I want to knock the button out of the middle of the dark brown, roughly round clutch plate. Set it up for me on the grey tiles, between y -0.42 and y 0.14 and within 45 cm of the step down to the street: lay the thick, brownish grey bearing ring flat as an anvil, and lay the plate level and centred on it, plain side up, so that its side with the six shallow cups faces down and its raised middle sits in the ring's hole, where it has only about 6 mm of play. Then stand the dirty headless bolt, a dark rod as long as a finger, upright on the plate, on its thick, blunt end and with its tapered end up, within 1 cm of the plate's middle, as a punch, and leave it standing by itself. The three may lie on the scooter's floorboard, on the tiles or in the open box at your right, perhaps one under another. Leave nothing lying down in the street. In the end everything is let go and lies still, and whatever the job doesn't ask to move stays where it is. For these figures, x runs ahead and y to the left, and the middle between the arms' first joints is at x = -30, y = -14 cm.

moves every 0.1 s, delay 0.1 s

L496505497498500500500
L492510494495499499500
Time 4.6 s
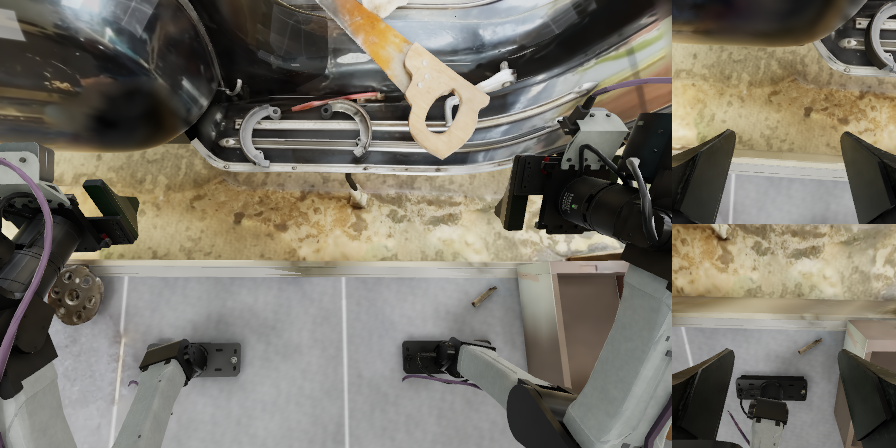C579 R579629285497588548600502502087 L416630286496555583600499505087

L484520488490499498494
L479530483486499497494
L482530483486501497500
L484532481485503497493
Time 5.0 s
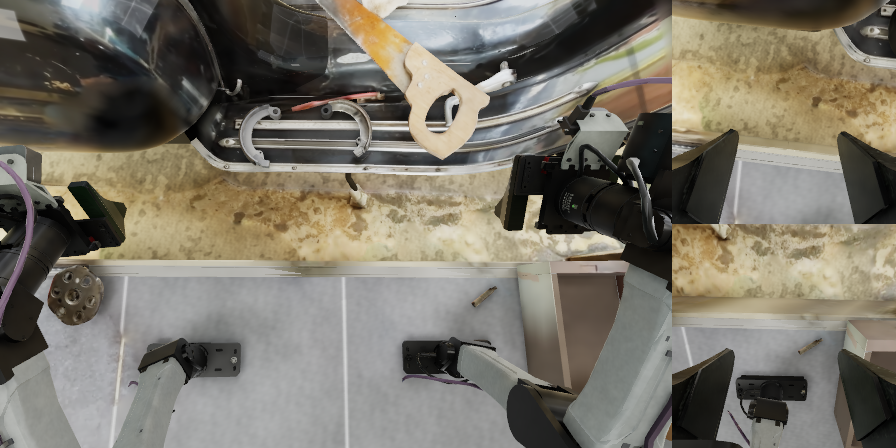C579 R579629285497588548600502502087 L408635284492562578599499512082

L485534480484504496493
L482538477483503495500
L490531482486504496500
L491531481486504496493
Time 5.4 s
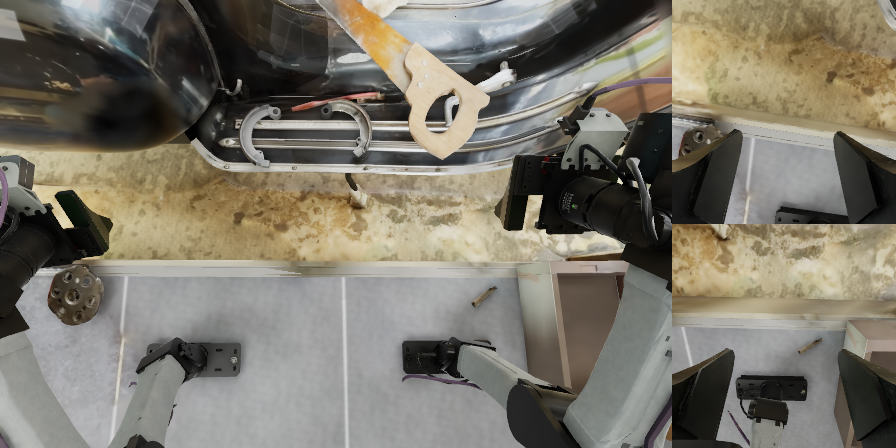C579 R579629285497588548600502502087 L400644279491573568599499515076

L489531481486504495493
L482536477484502494500
L488530481486502495500
L490529481486503495494
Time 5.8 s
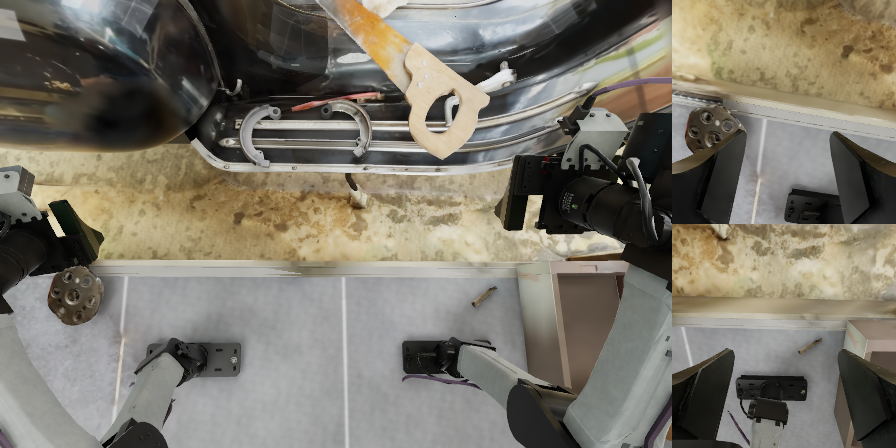C579 R579629285497588548600502502087 L393652274491581557598498517069

L488530479486503495494
L481535475483501495500
L486530478485501496500
L487530477484501496494
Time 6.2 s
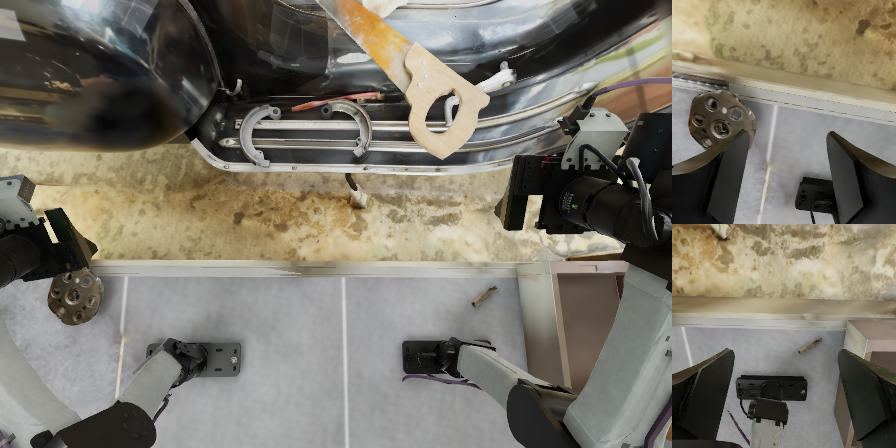C579 R579629285497588548600502502087 L386660270494588547598497518064

L485530475483501496494
L480535471481499495500
L485528476484500495500
L485526476485500496500
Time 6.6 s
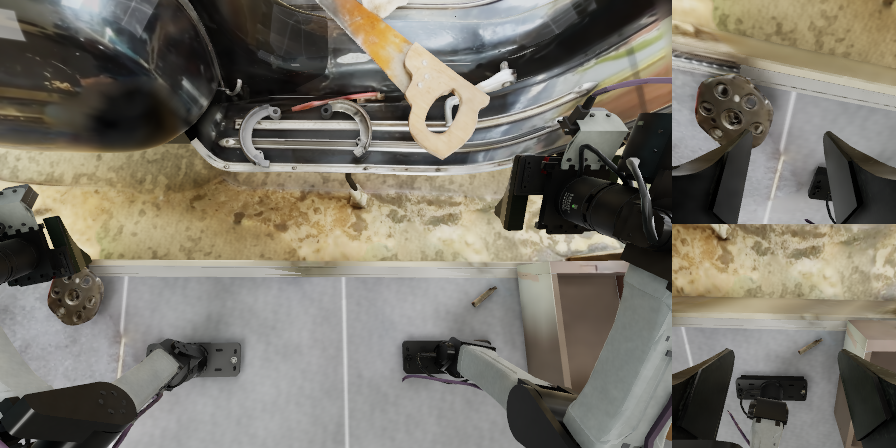C579 R579629285497588548600502502087 L379669266495594535598497521059

L483526476484500497500
L479530474482500496500
L482524478485500497500
L482519481487501498500
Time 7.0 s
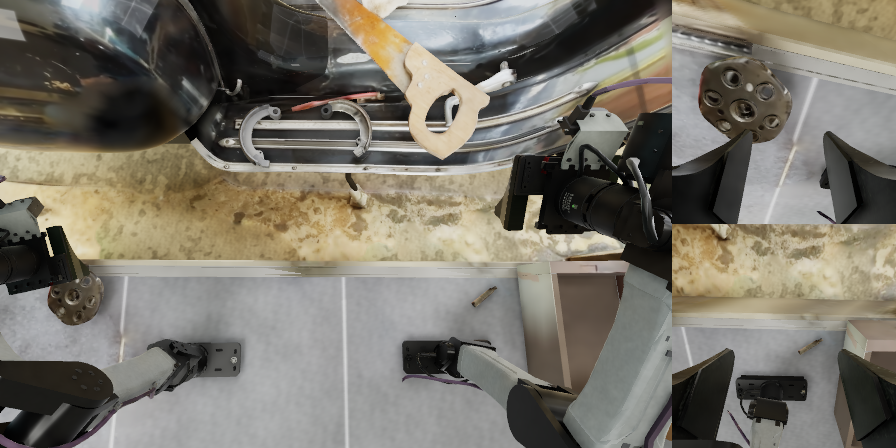C579 R579629285497588548600502502087 L373680259499598518597496524059

L482513485490501500500
L481512487491501500500
L482510488491501500500
L484507490493501501500
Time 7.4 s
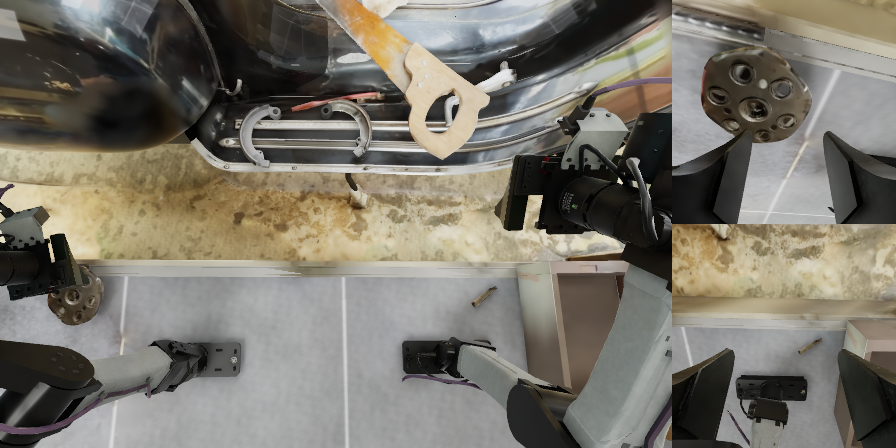C579 R579629285497588548600502502087 L370685256501600509597496525059

L486505492494501501500
L488504493495501500500
L488504494495501500500
L489504494495501500500
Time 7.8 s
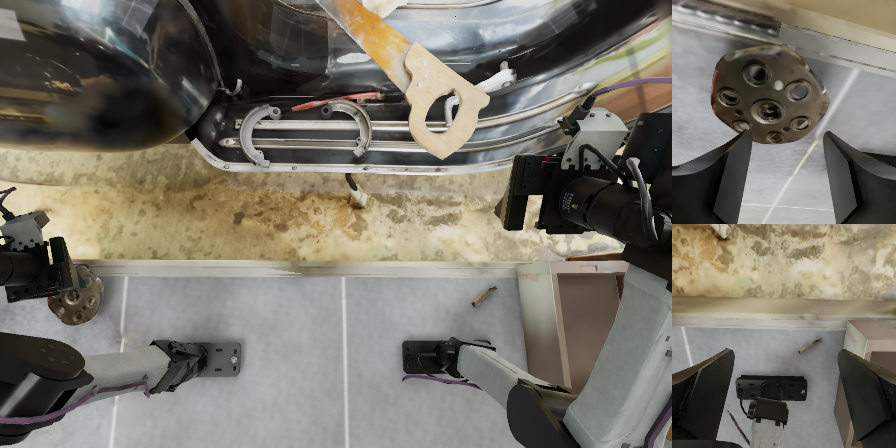C579 R579629285497588548600502502087 L367688254501600505597498525059

L490504493495501500500
L490503494495501500500
L492501495496501500500
L493500496
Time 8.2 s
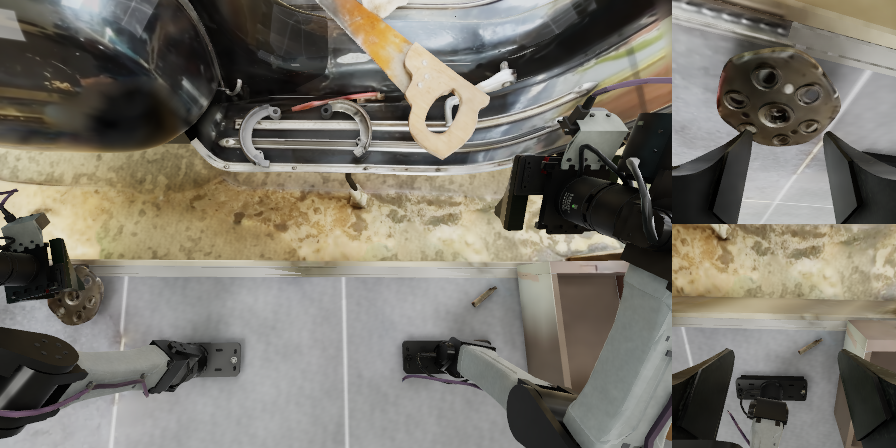C579 R579629285497588548600502502087 L365689253501600502597499526059

L495499496
L496498497
L496498497
L496498497
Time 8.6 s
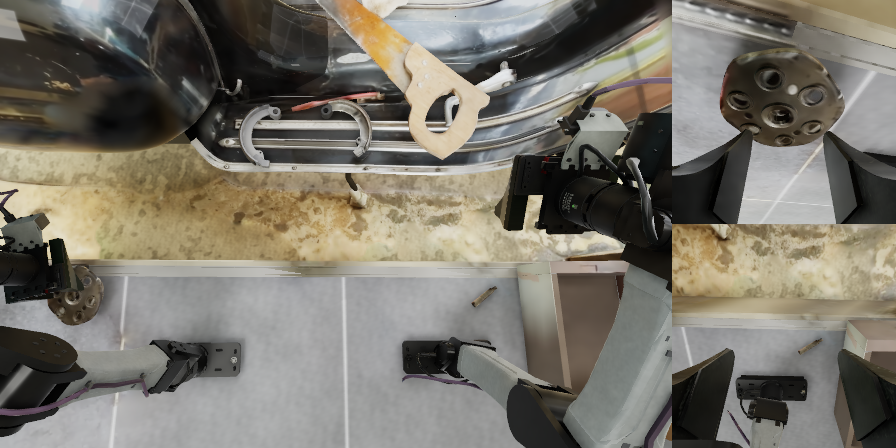C579 R579629285497588548600502502087 L365689253500600501597499526059

L498499497
L501500496
L503500497
L503499497
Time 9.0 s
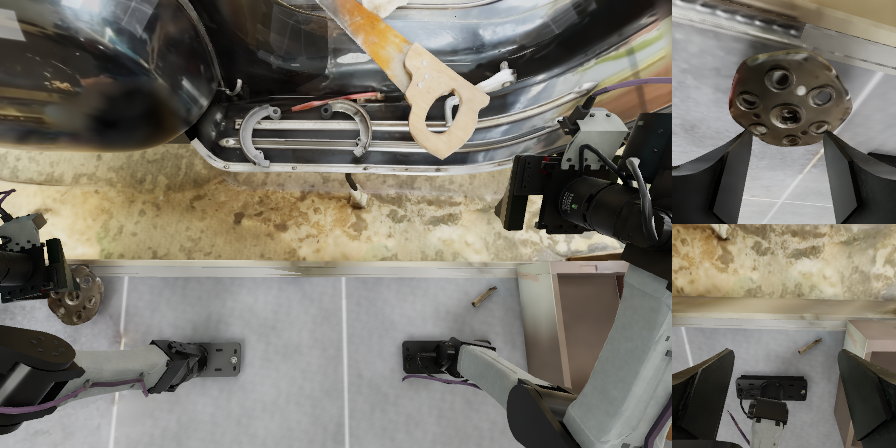C579 R579629285497588548600502502087 L363689253499600501597500525059

L503499498
L504499498
L504500498
L503500498
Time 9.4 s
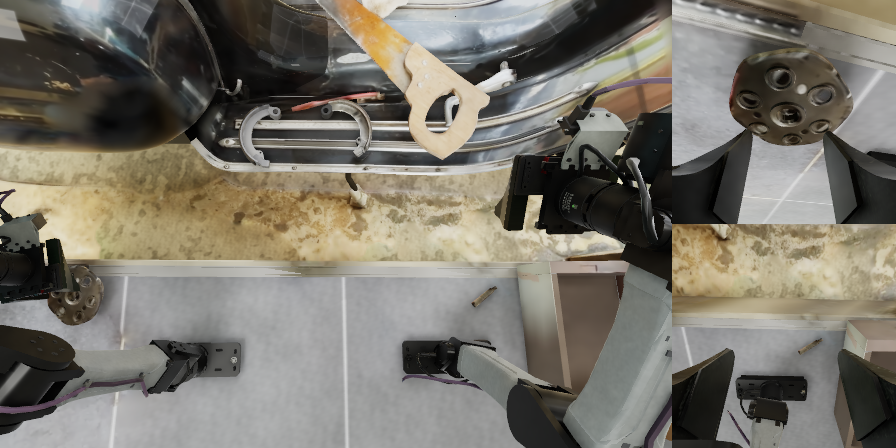C579 R579629285497588548600502502087 L363689253500600500597500525059

L502500499
hold
hold
hold
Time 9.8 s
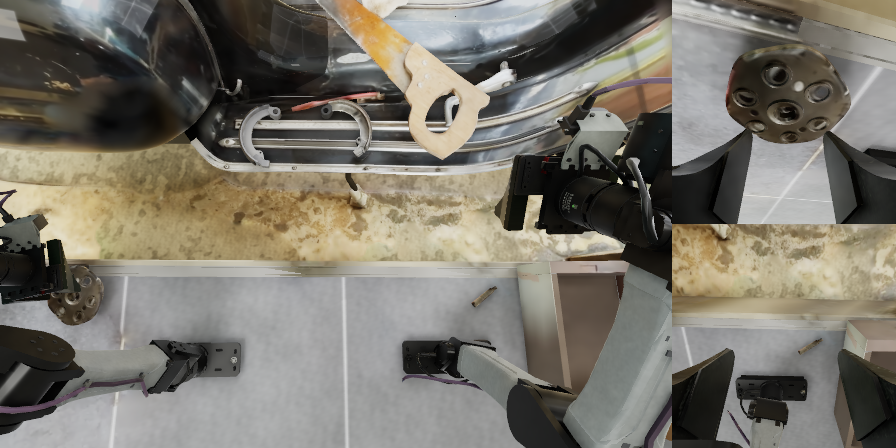C579 R579629285497588548600502502087 L364689252501600500597499525059

hold
L500502500
L500503500
L499507499
L499511498
L498514498
L498517498
L498516499
L498515500
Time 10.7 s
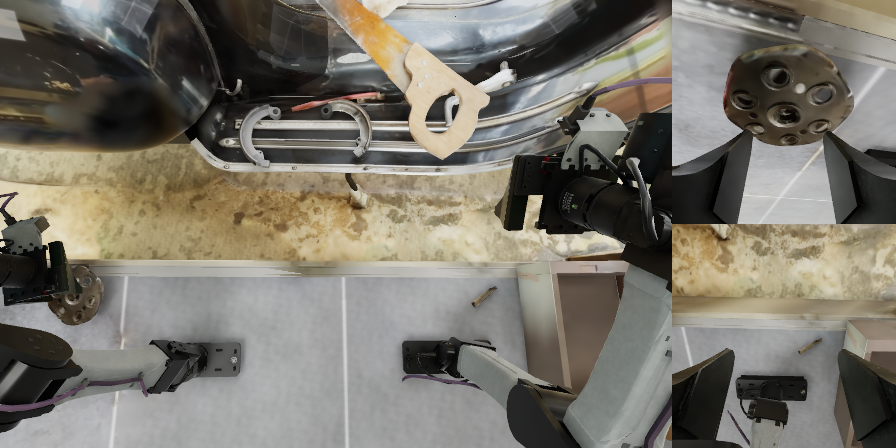C579 R579629285497588548600502502087 L364691251502600499597498525059

L497514501502500503500
L497514501502500503500
L498514501
L497512502
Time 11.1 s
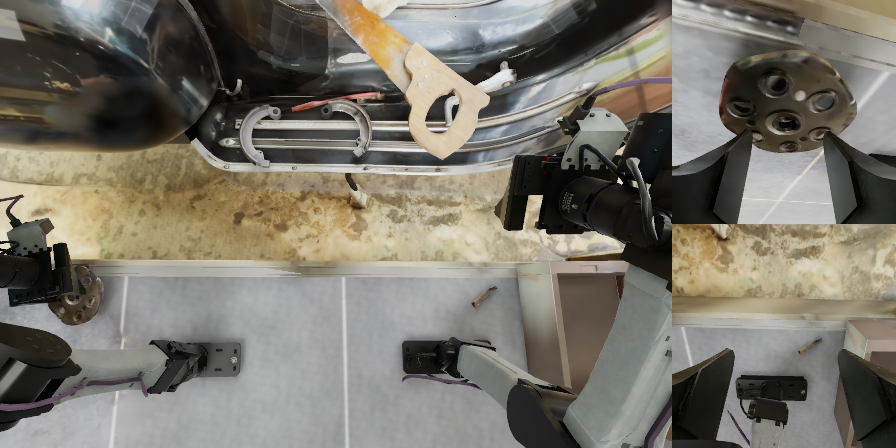C579 R579629285497588548600502502087 L364694251502600499597498525059

L497512502
L497511502
L498511502
L498510501501500501492
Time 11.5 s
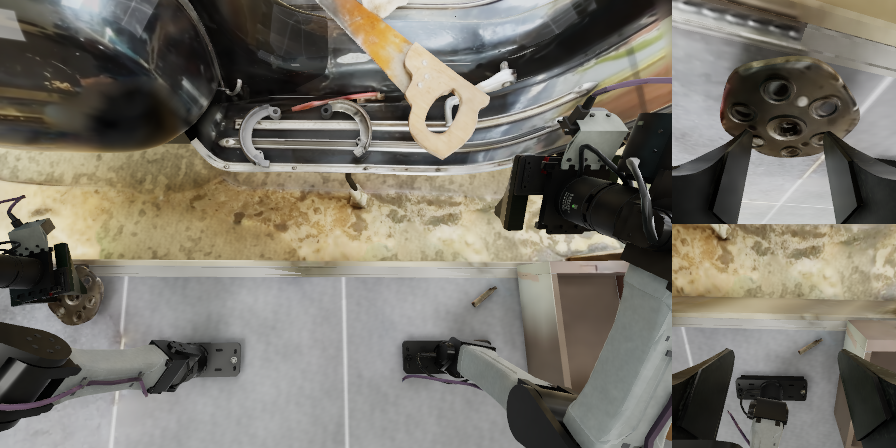C579 R579629285497588548600502502087 L364694251501600499597499525059

L499510501501500501492
L499509501501500501490
L498508501501500502494
L499507501501500502492
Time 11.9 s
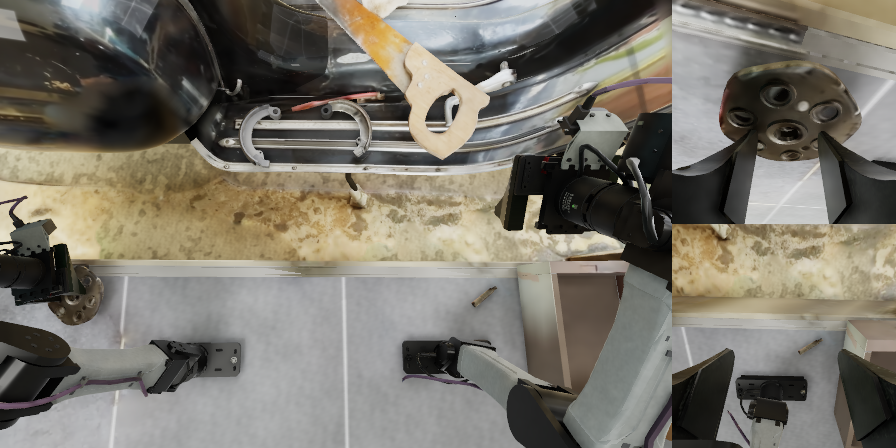C579 R579629285497588548600502502087 L364696251502600499597499525048

L498505501501500501495
L499503501501500501493
L499503501501500501494
L500503500500500500492
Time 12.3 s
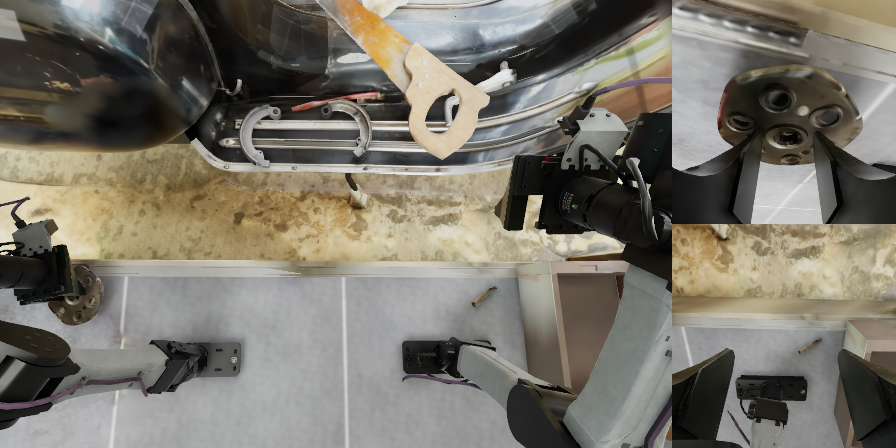C579 R579629285497588548600502502087 L364696251501600499597499525041

L500503500500500500494
L500503500500500500493
L500504500500500500495
L500504500500500500465
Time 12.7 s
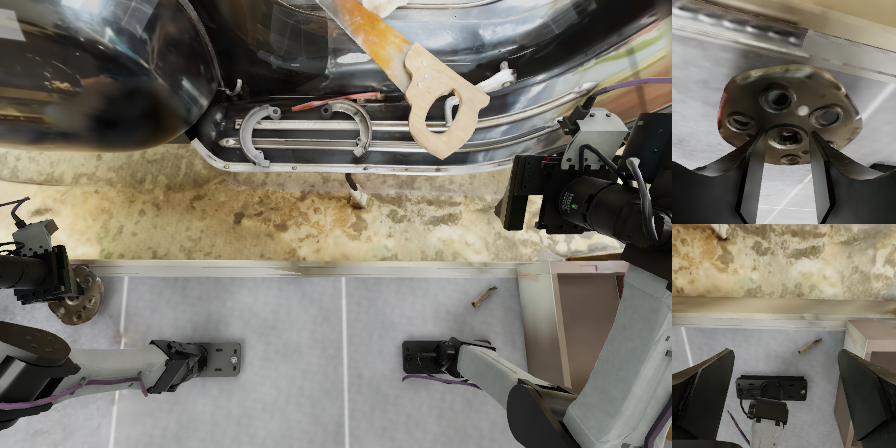C579 R579629285497588548600502502087 L364696251501600500597499525035

L500503500500500500466
L500503500500500500466
L500504500
L500503500
L500503500
L500503500
L500503500
L500504500
L500503500
L500503500
L500503500
L500503500
L500503500
L500503500
L500503500
L500503500
L500503500
L500503500
L500503500
R498501500501498500500 L500501500
R495501500501496499500 L500499500
R489503500503490498500 L502491501
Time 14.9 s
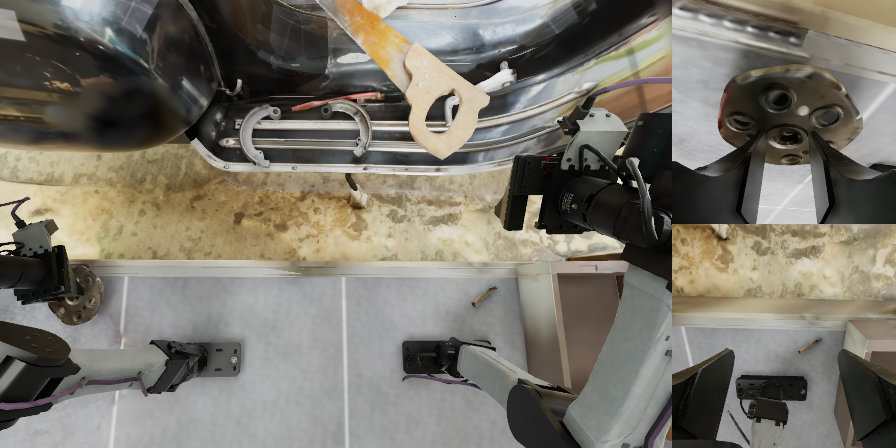C579 R579630285497588547600502502087 L364696251501600500597499525035

R483502500506484496500 L503483501
R476501499508478495493 L512477505501501499490
R474498500511475495493 L522470509
R475498501511475495492 L535468512501502497490
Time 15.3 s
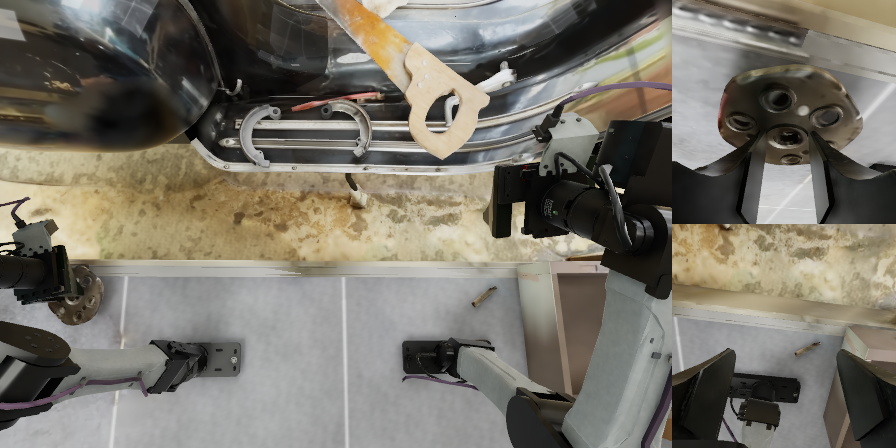C579 R573632284493588548598498519081 L364696252501600499597499524035

R475499502511476496500 L547467513501502496490
R478499503510479498500 L549471509500500495490
R478499502510480498500 L554476506500499493490
R477498502510479498500 L555478506500498492490
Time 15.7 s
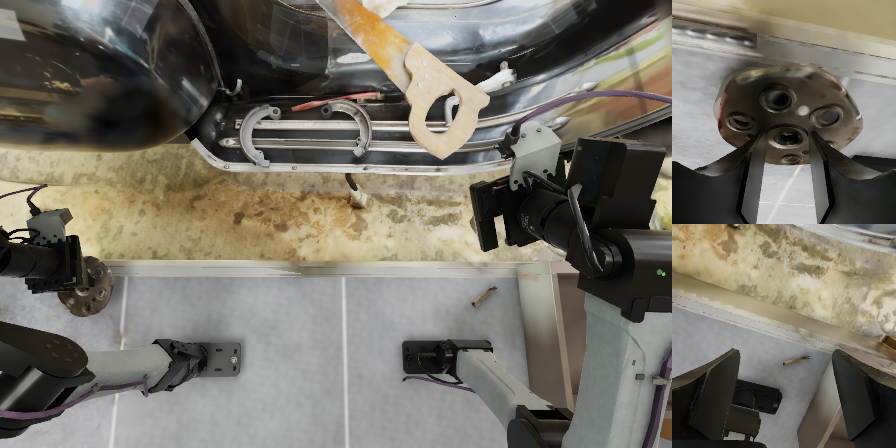C579 R568634283488586550593492535077 L373692256501600500598499519035

R477498501510480498500 L553479505500498492490
R476498500510479499493 L555478505500498492490
R476499500511479499493 L556478504500498492490
R477498500510480499495 L554478502500498492490
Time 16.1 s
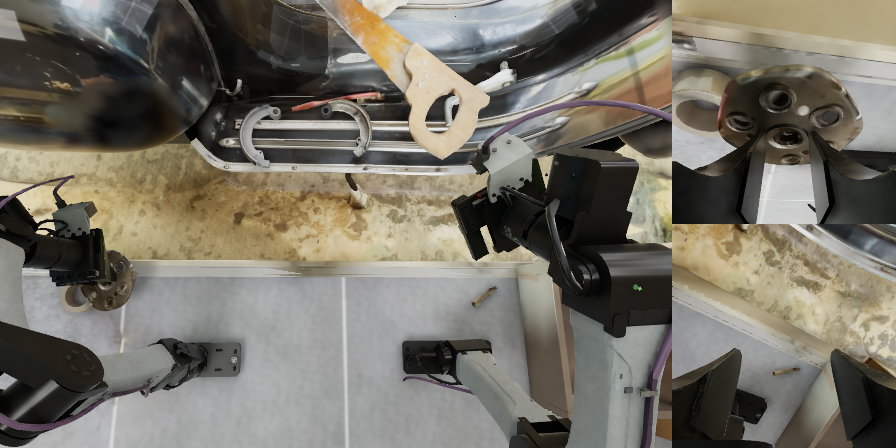C579 R562636283481583553584486552071 L387690260505600500599495516035

R476498499511480499500 L555478501500498492490
R476498499511479499500 L556478499500497491490
R477499498511480499500 L555479498500497491490
R477498498511480499493 L556479496499497491490
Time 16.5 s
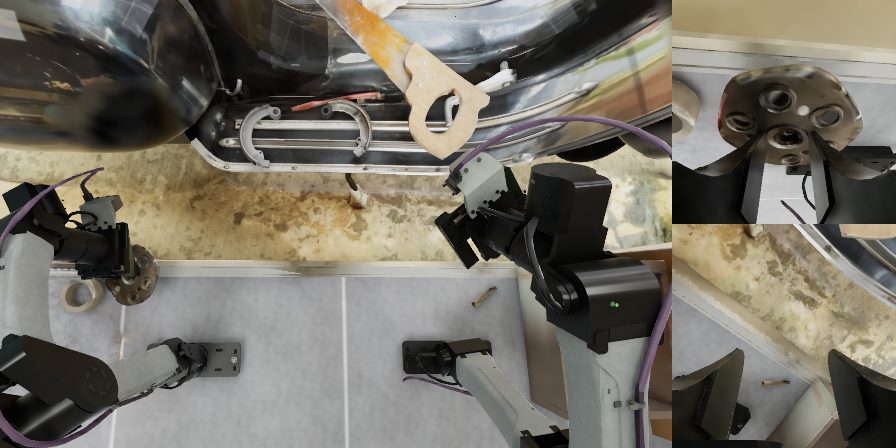C579 R558638281476581554574480564070 L399688262508600500599492513035

R476498498512479499493 L557479495499497491490
R476498498511480500500 L555479494498497491490
R476499497511480500500 L556479492498497491490
R475498497512479500500 L556479491498497491490
